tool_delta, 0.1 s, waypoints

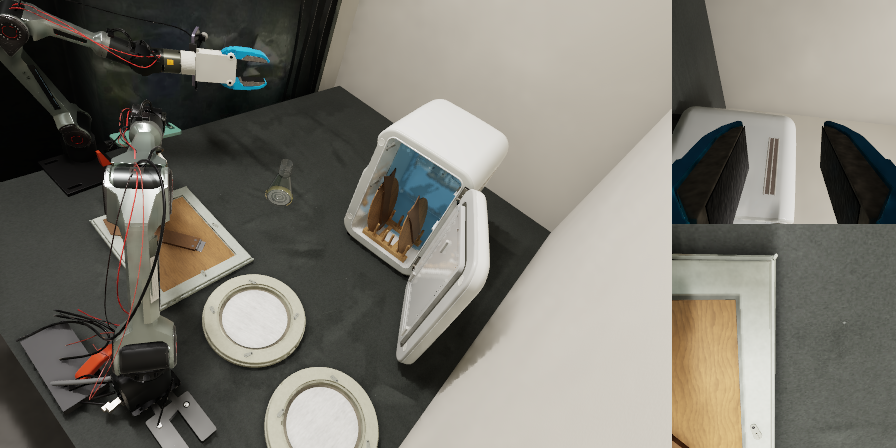R -277 831 782, -3 99 14, 70 -8 71, 23. L -60 541 1083, 95 -2 30, -6 -99 11, 49. Camera 863, 19 69 70, 96 -27 0

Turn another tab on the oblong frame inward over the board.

R492500501500497501499 L500499500500500501501
